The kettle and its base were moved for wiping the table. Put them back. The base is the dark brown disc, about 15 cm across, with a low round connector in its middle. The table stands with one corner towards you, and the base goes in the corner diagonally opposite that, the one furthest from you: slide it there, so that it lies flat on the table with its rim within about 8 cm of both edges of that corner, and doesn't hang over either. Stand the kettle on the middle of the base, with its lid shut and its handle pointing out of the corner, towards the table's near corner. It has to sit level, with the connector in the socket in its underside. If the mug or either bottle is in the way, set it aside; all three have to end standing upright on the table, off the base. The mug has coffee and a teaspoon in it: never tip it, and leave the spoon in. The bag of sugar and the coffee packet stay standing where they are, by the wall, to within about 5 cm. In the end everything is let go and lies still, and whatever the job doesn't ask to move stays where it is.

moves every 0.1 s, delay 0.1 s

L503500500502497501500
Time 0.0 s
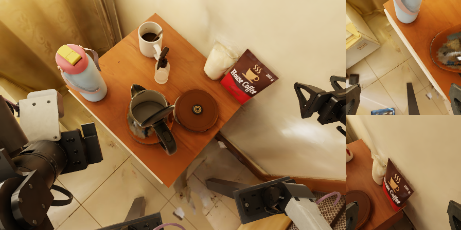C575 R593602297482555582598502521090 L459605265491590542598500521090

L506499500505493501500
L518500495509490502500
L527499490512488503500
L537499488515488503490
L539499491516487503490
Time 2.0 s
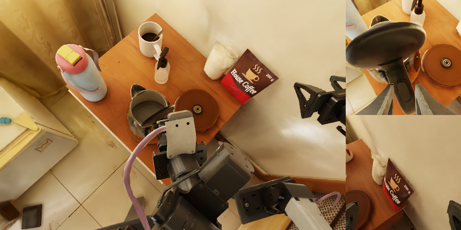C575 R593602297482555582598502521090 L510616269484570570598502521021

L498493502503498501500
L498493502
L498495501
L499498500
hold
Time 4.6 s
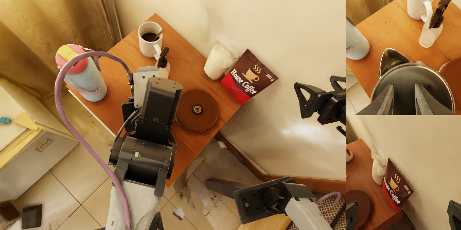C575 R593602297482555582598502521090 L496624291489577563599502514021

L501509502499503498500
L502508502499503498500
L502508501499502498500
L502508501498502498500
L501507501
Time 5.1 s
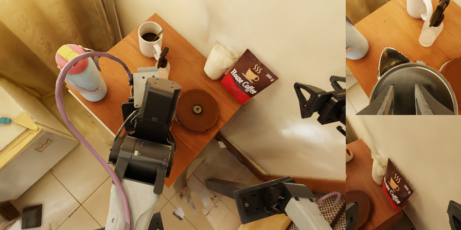C575 R593602297482555582598502521090 L496625292490577563599502513021

L501505501
L501503500
L501503499
L500502499
L500502498
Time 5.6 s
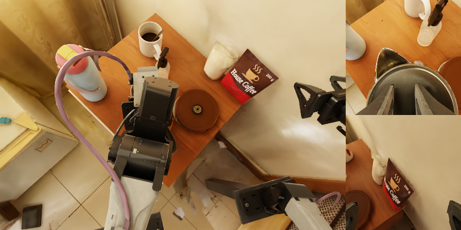C575 R593602297482555582598502521090 L496626292492578563599500512021

L500503498
L500502498
L500502498
L500502498
L500502498
L500502498
L501497498497502501500
L503491497495503501500
L509486507495511501500
L514481516496517501500
L519484531497526500514
L522488541497533500514
L522494548496536500520
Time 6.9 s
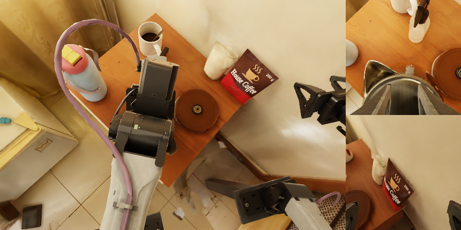C575 R593602297482555582598502521090 L499625296499583556600502499027

L522497550495536499512
L518494546497530499513
L514491541499523499508
L509488529501515499507
L506486522503509499500
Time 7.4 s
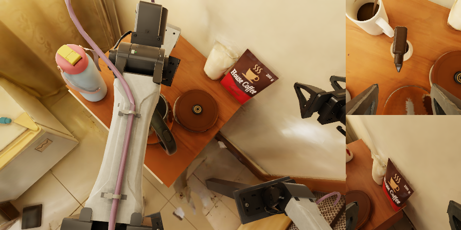C575 R593602297482555582598502521090 L505628318519588544592499462053

L503487514503505499500
L501487512504503499500
L500488509504501499500
L500488507504501499500
L500488506504501499500
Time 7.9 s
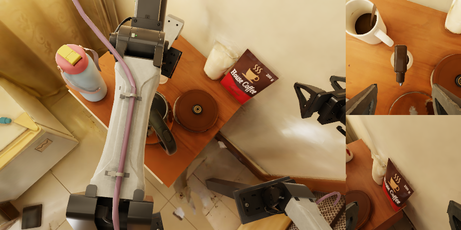C575 R593602297482555582598502521090 L506627322521588542590499457055

L500488507504501499500
L501488507505500499500
L501488507505500498500
L500490506504500499500
L500490506504500499500
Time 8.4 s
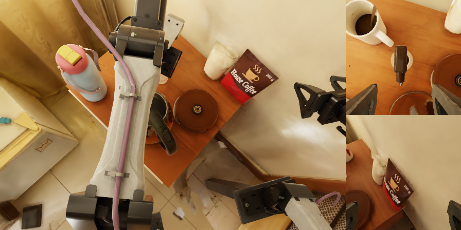C575 R593602297482555582598502521090 L506627322521588543590499457055

L500492505503500499500
L501496502
hold
hold
hold
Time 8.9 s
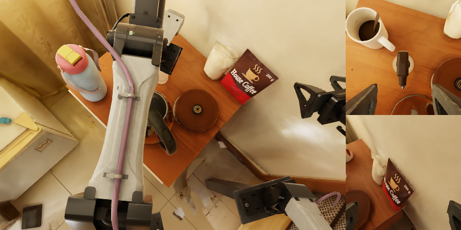C575 R593602297482555582598502521090 L506625324522586545590499457055

L502506508502500500500
L504513517504500500500
L506523520
L508534519499500500500
L508536512497500500500
L507531508496500501500
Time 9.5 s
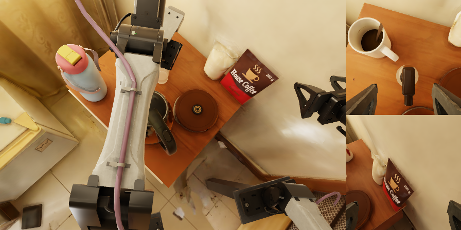C575 R593602297482555582598502521090 L507629329523584549590501457055

L506523504497499501500
L506519502497500501500
L506516501497500501485
L505515499497499501485
L504513498497499501460
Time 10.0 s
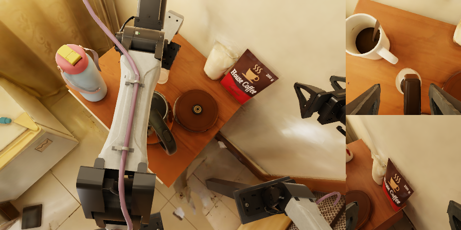C575 R593602297482555582598502521090 L508634332523585547590500456045

L504510498498499501460
L504510497498499501476
L504510497497499501486
L503510497497499501486
L501510497497499501486
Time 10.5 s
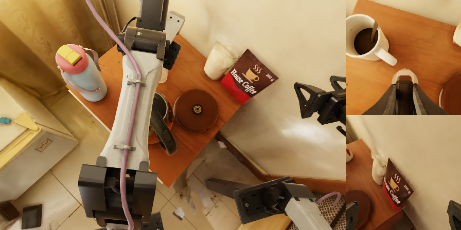C575 R593602297482555582598502521090 L509635332523585548590500457015

L498503492496500500490
L497497488494500501490
L496490490496500500490
L496483493498500500490
L496484497
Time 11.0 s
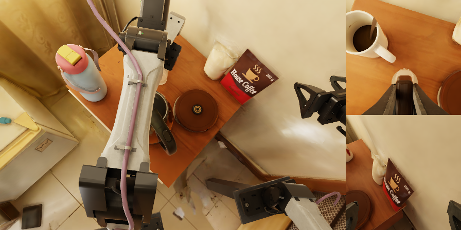C575 R593602297482555582598502521090 L509635330522586545590500457015

L497484500
L498485502
L499485503
L499484504503501500490
L498484505503501500490
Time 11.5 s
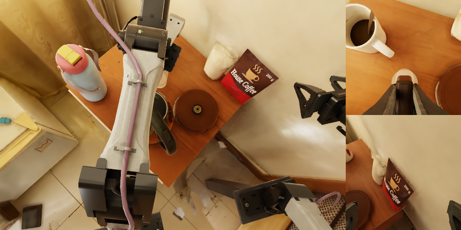C575 R593602297482555582598502521090 L508634329522588543590499457015

L499486504503501499490
L500492501
L499497499
L499498499
L499497500
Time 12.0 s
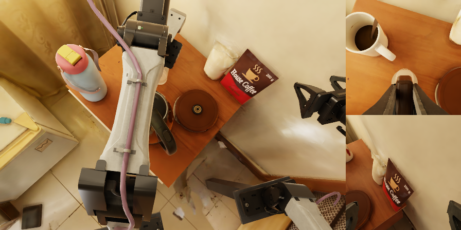C575 R593602297482555582598502521090 L509631330522587545590499457015

L499497500
L499497501
L499497501
L500497501
L500498500
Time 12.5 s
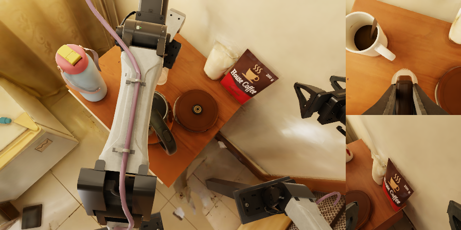C575 R593602297482555582598502521090 L508631330523587544590499456015

L500498500
L500498500
L494496497
L488495494
L473491487
L460487480500498501490
L451481476500497501490
L448478474501496501490
L453480476501497500490
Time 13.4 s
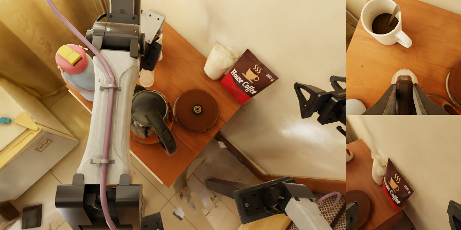C575 R593602297482555582598502521090 L494628326521587545592499460015

L458485477500497500490
L470491483501499500490
L480495486502500500490
L486503475503502500490
L487507467504502500490
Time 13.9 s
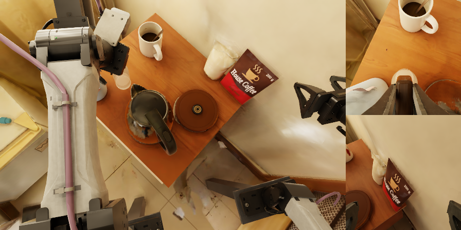C575 R593602297482555582598502521090 L477624320517586548594500466015

L486510458504501500490
L485508459504501501490
L487509470504501501490
L489510479503501500490
L492513489
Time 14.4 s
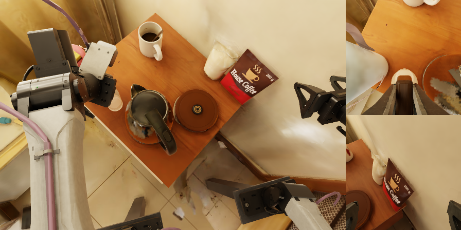C575 R593602297482555582598502521090 L470629303517586548594500467015

L494515493
L498513496502501500490
L500511498
L502509498502500500490
L503513495500500499490
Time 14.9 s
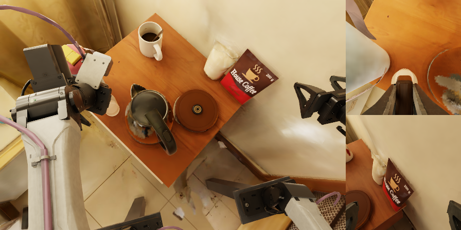C575 R593602297482555582598502521090 L467635301517586548594500467015

L503512495
L502512495
L503512495497500499490
L503512495497500499490
L503512495497500499490
L502512495497500499490
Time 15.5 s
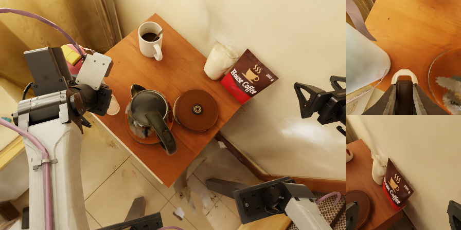C575 R593602297482555582598502521090 L468635301517585550594501467015

L502512495497500499490
L502512495496500499490
L502511495496500499490
L502511495496500499490
L502511495496500499490
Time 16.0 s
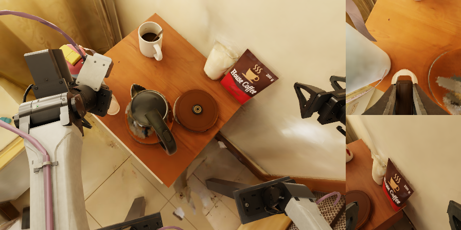C575 R593602297482555582598502521090 L468635301517584551594501467015

L502511495496500499490
L502511495496500499490
L502511496495500499490
L502511496495500499490
L502511496495500499490
L502511496495500499490
L501511496495500499490
L501511496496499499490
L500507497496499499529
L500504499497500498529
L500502499498500498522
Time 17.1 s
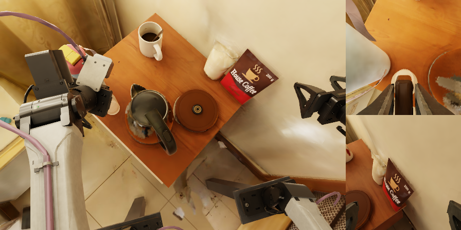C575 R593602297482555582598502521090 L468636300517585549594500467031

L500490502
L500477498504499500500
L501469493503499499500
L501457496506496500500
L500443502509493501500
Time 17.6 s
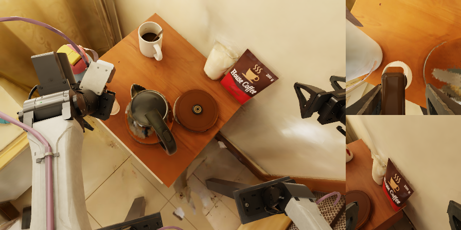C575 R593602297482555582598502521090 L469640297520588542594495467042

L507438521514486502507
L514440536516481503507
L527452551517473502514
L532459562519466502511
L535472571521458502522
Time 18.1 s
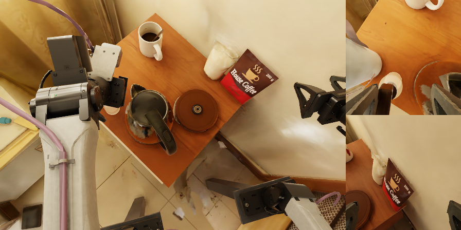C575 R593602297482555582598502521090 L477629305511585551598498482056

L535484575522452502517
L536498573521453501521
L535504570522455501513
L526511558520464501509
L521515547518472501500
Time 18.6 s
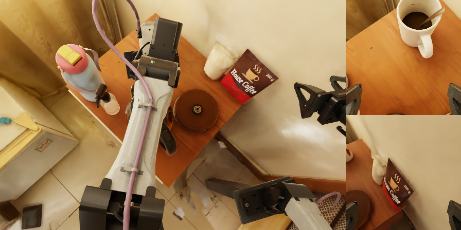C575 R593602297482555582598502521090 L500640328484580558597504522087

L512511533515480500500
L508504528513485500500
L504491522513490500500
L503481520512493500500
L501474517511495500500
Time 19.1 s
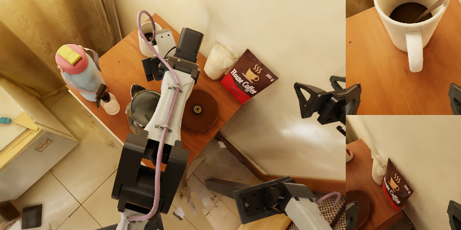C575 R593602297482555582598502521090 L506656335472578556592506538089

L502473515511496500500
L501475514510497501500
L500476513509497501500
L500477512509497501500
L500477512508497501500
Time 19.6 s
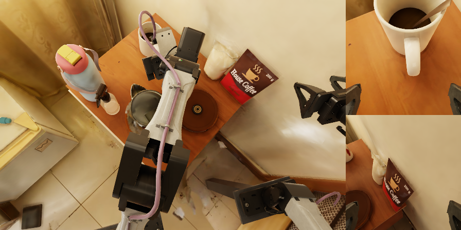C575 R593602297482555582598502521090 L506655336471576558592505540089

L501479511508498500500
L501484508506499500500
L500492503503499500500
L499495501
L500496500
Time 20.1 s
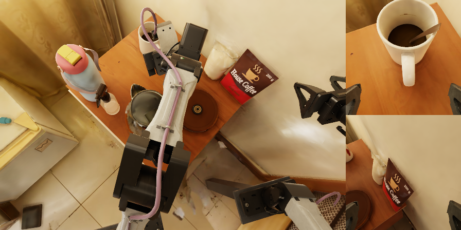C575 R593602297482555582598502521090 L506650339469572562591503542089

L500496500
L500497499
L500497499
L500497499
L500497499
L500497499
L500498499
L500498499
L500498500
L500498500
L501497500
L499501507
L497505514501502499500
L493516525
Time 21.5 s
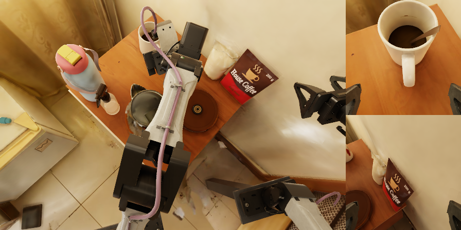C575 R593602297482555582598502521090 L506649340469572562591502542089

L488532532498502500500
L483543533495501501500
L482548528493501502500
L486541519493502502500
L490532514494502501500
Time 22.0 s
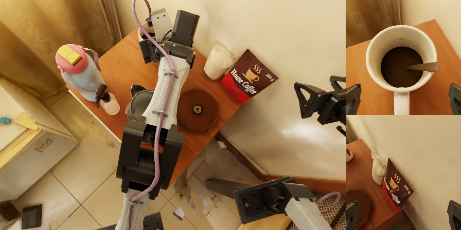C575 R593602297482555582598502521090 L502652351470570564590500543089

L492527512494502501500
L490527513494502501500
L488530513494501501500
L488533512493501501500
L490531513495501501500
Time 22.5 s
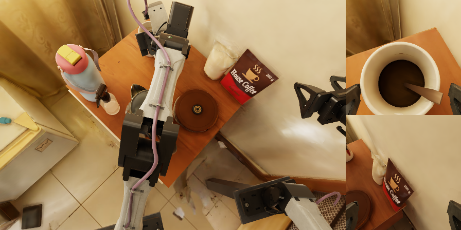C575 R593602297482555582598502521090 L500652358470570565590500543089

L491530512495501501500
L493529507495502501500
L495529503495502500500
L497529500495502500460
L497529500495501501460
